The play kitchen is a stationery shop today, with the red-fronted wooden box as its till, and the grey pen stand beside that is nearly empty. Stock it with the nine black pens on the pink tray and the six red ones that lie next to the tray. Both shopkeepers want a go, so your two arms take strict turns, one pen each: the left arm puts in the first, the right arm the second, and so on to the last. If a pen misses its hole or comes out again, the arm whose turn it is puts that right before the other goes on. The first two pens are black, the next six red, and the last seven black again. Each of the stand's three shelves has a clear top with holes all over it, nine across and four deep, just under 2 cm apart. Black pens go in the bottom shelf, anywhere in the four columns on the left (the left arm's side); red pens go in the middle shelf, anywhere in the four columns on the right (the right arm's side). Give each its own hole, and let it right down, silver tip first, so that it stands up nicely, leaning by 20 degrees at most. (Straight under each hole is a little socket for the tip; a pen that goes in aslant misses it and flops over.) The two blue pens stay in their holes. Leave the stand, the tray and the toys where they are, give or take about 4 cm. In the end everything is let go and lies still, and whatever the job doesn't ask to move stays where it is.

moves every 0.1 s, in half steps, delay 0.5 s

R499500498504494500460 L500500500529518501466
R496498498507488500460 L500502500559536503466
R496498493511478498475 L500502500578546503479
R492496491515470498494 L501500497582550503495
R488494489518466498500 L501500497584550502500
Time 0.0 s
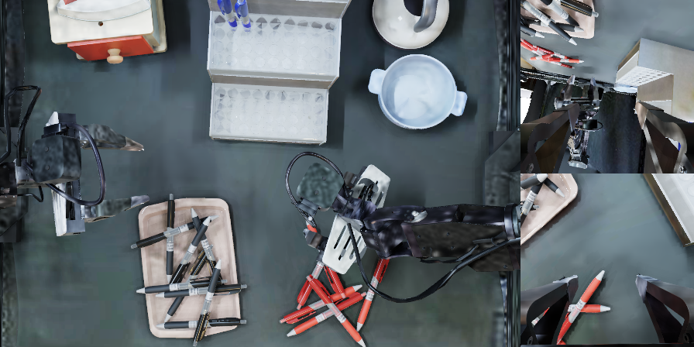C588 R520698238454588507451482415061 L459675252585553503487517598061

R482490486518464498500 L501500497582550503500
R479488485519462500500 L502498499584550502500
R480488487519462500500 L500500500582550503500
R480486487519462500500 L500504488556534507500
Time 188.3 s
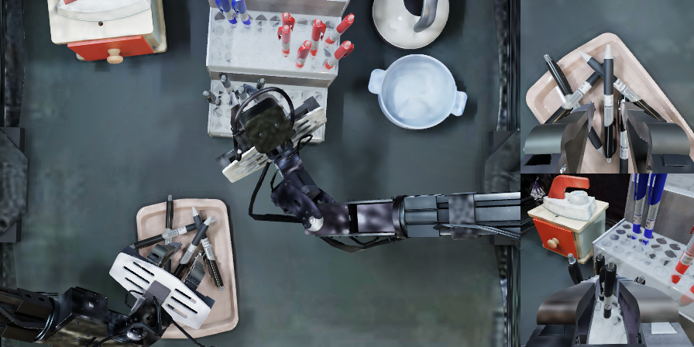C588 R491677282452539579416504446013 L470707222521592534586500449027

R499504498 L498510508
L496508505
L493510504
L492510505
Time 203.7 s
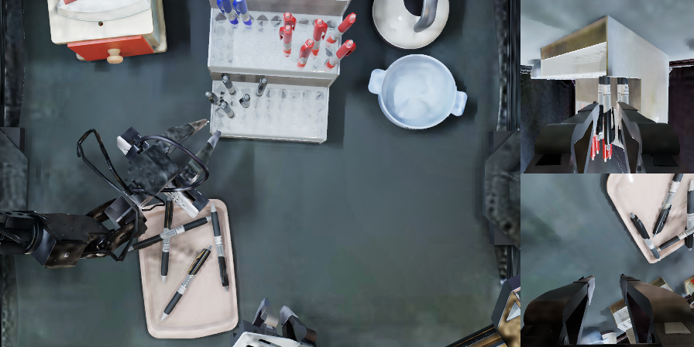C588 R503692204486588545578538450026 L480688269565535567428502569016

R492494498483590548500 L471462476486502511500
R492492498480604555500 L481474481491502508500
R493494500481608557500 L498486482494502501500
R494492501481608557500 L507496489
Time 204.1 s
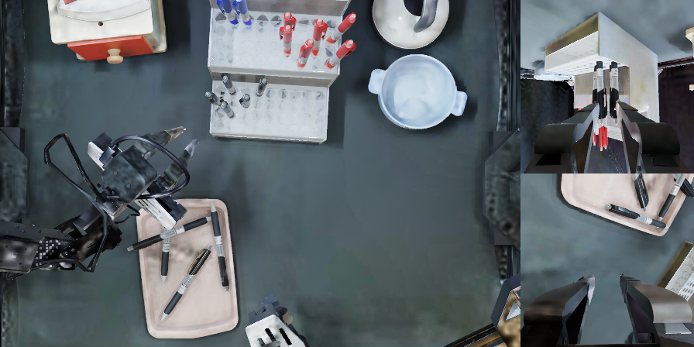C588 R503693204486588545530547417026 L472679265562545564427502569016

R495492503481608557500 L511494491
R490492504486572537500 L512494490
R487494506491538515500 L512494490
R478494507488526507500 L510498489
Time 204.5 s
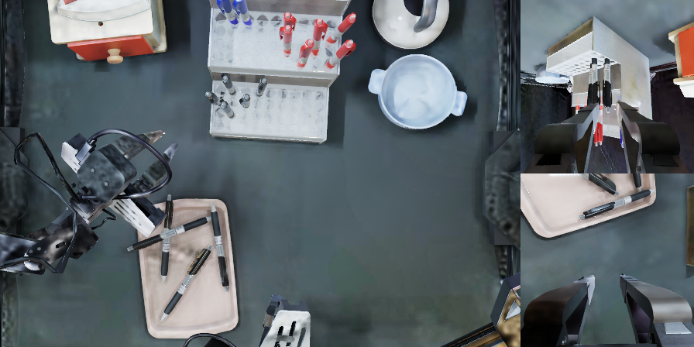C588 R503693204485588544470539413026 L467675263559552562427501569016

R468496509485530507500 L506502494
R463502512484534505500
R458502512482536504500
R455502512480538506500
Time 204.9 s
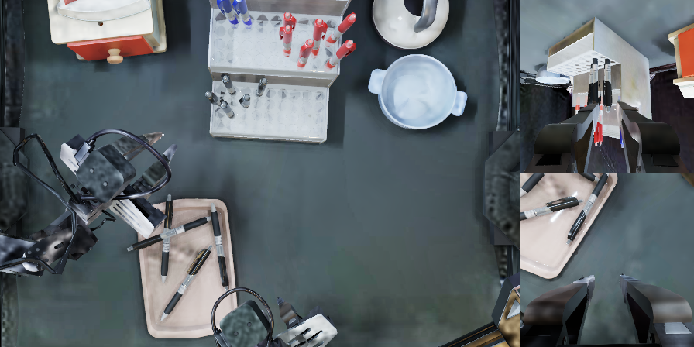C588 R503693204485589543420515442026 L467674263559552562427502568016

R455504507480538506500
R453504508480538506500
R454504510480538506500
R453506511480538506500
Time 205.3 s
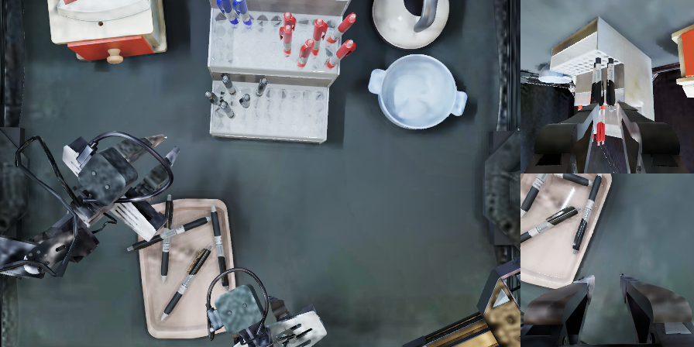C588 R498692205490592537410508456026 L468674262560552561428502569016

R453506511483538506500
R455510512482538504500
R454508510480536506500
R455510512480536506500
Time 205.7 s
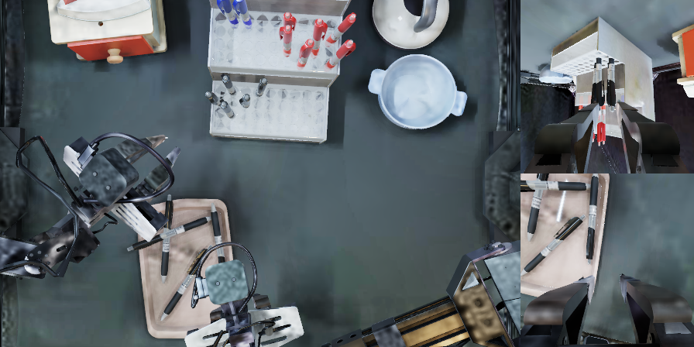C588 R490694206495597526402500481026 L468674262560552561428502569016

R455510512481536507500
R459514509480538506500
R459516507480536506500
R462516507481536507500
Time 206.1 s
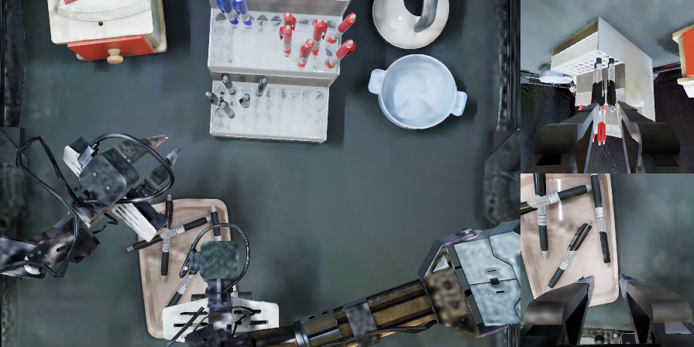C588 R483695207498599515400497504026 L468674262560552561428502569016

R465516505483534506500
R473510505487524506500
R478510502489520505500
R481508503489518505500
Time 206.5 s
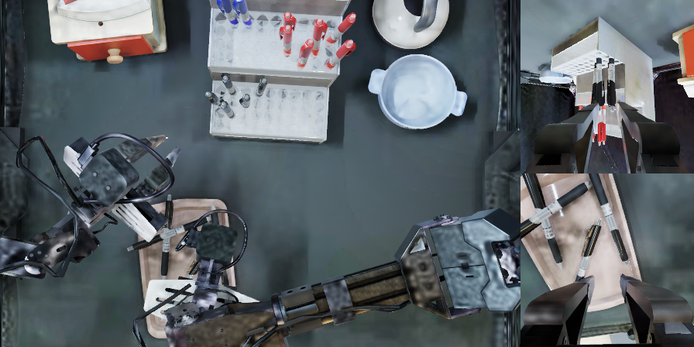C588 R477698209497600504404496528026 L468674262560552561428502569016

R482510502489518505500
R487510506492514503500
R490514504496512500500
R492516505496512500500
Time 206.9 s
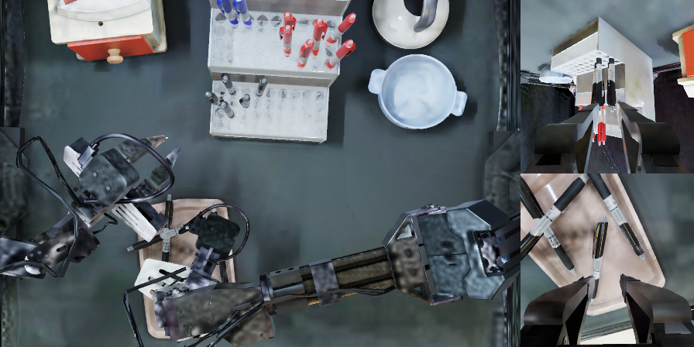C588 R473701209495600496410497543026 L468674262560552561428502569016

R491514501494510501500
R495512503497506499500
R499510506
R500506504
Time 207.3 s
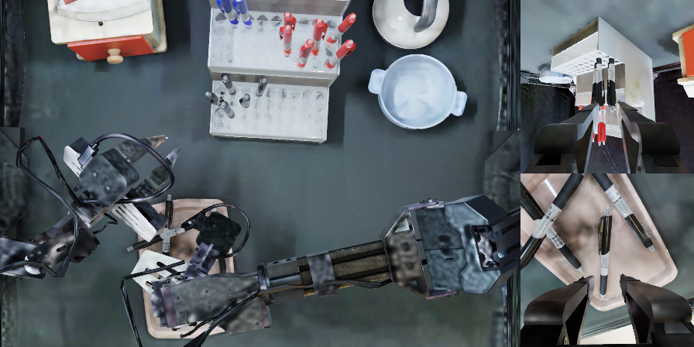C588 R470702209492599491415498552026 L468674262560552561428502569016

hold
R498500504
hold
R498518501
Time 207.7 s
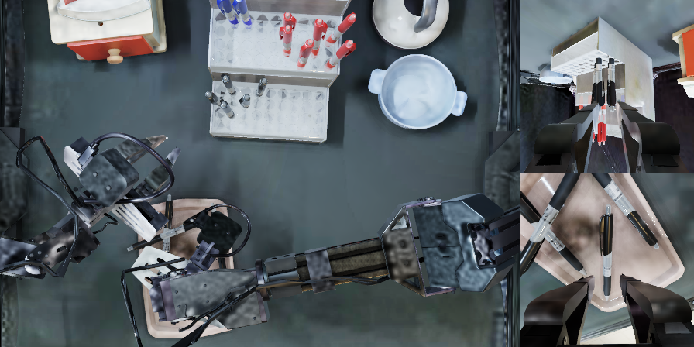C588 R469704209491599489417499555026 L468674262560552561428502569016

R500530500499502498500
R500528500
R502526499
R502526499
R502526499
R501524497
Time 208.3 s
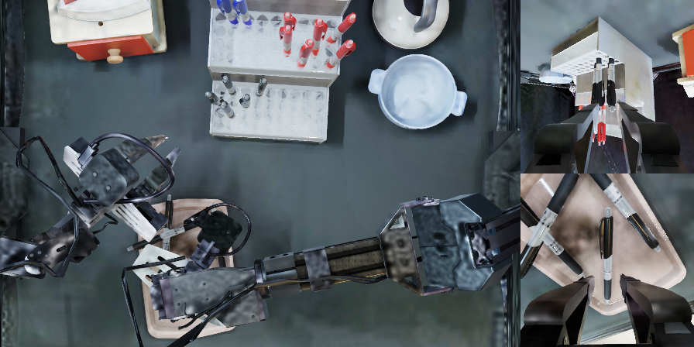C588 R469706209491599489417499556026 L468674262560552561428502569016

R502520496
R501518497
R502518496
R501516497
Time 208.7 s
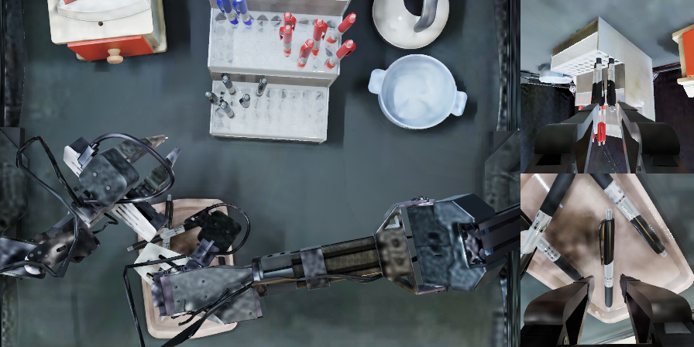C588 R468709209491599489417499556026 L468674262560552561428502569016

R499510498
R501510494501498502500
R499504494
R501504497
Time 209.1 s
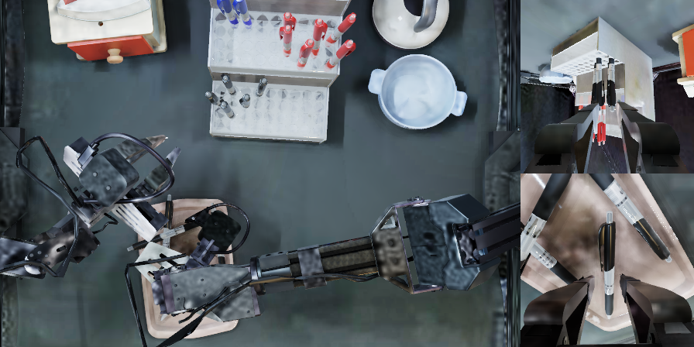C588 R468712209492599489417500556026 L468674262560552561428502569016

R503504498
R504502495
R503504498
R503502498
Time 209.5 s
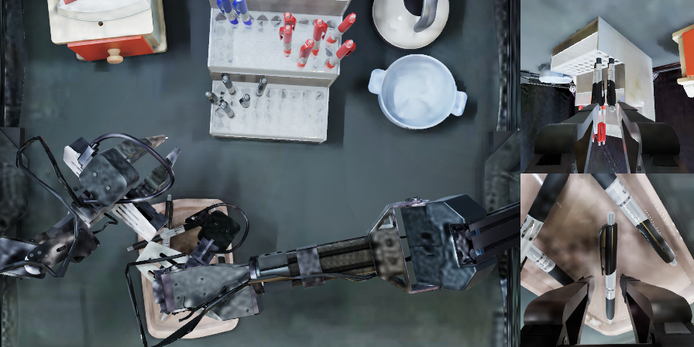C588 R468713209491599489418499557026 L468674262560552561428502569016

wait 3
R502498496
hold
R501500494
hold
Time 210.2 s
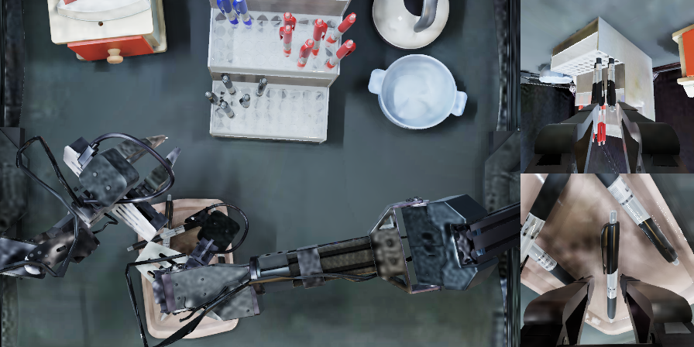C588 R467713209490599489418498556026 L468674262560552561428502569016

R503502498
hold
R502502499499500498474
R501500497500500500474
R498502501500502500487
R498502504500502500492
R498502504500502500492
R496502505500500500492
R498486504 L499500498500506504500
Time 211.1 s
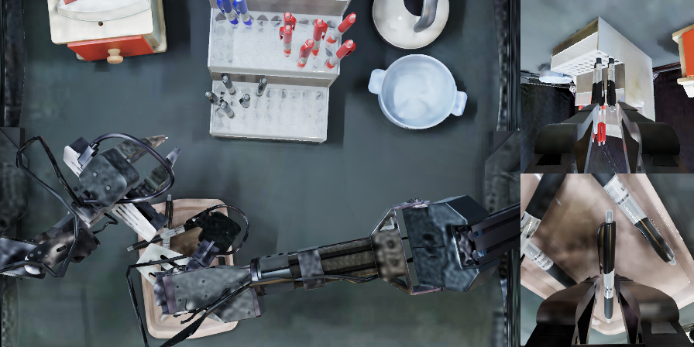C588 R468713209491599489417498556011 L468674262560552561428502569016

R498472504 L497502495503512508500
R500450512508496502492 L490506492502520515500
R501426513515492505492 L484508493503524519500
R504408518526486507492 L481510493505530523500
R509398518531478509492 L480512494503530524500
R515400524534476509492 L479516492504532526500
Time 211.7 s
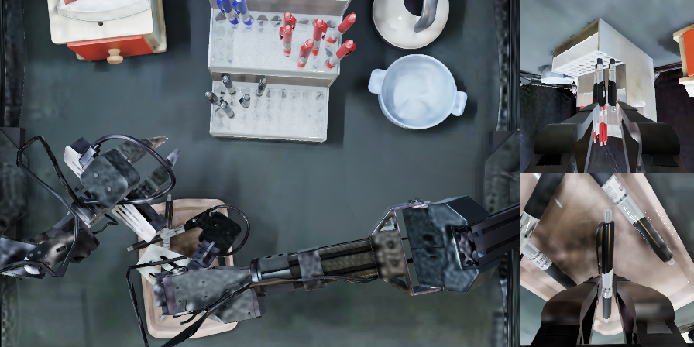C588 R469713209492599489417499556009 L468674261561553559431500572016

R520408528537476510492 L479518492504530526500
R527418540538476507492 L478516491503530527500
R533426545539476506492 L479516492503530527500
R536430550539476506492 L478516491502530525500
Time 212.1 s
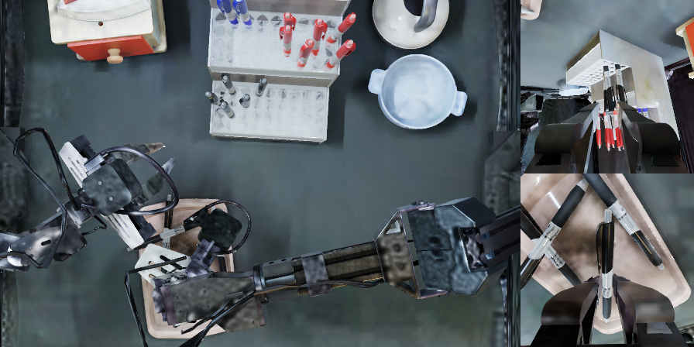C588 R471705213493600503413493549009 L466676258564559549447489584016

R538438554539476506492 L478516488502530525500
R539442558539476506492 L478516488502530525500
R540448560539476506492 L480516487500530526500
R541452562539476506492 L480516487500530526500
